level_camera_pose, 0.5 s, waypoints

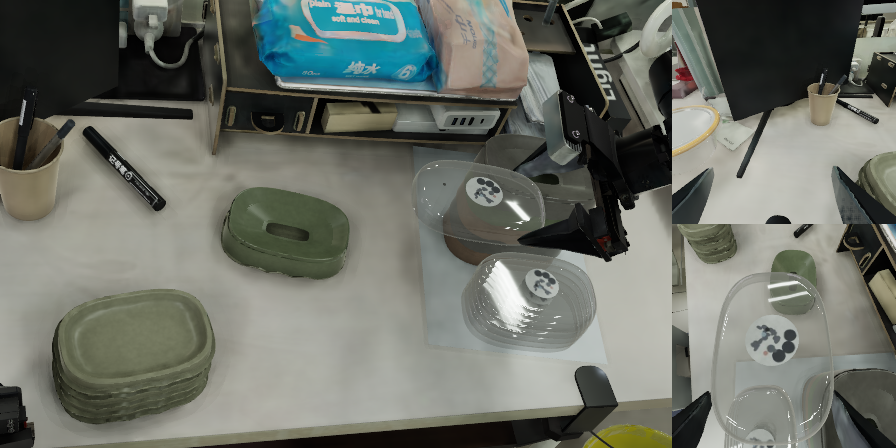R 328 607 555, -68 73 4, 5 -1 100, 84. L -195 629 319, -29 13 95, 96 4 29, 88. Camera 772, 17 76 62, 98 -21 0
R582652389432573504505499600084 L451657330471513595596504529088

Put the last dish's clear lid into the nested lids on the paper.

R600653385431572503502498600073
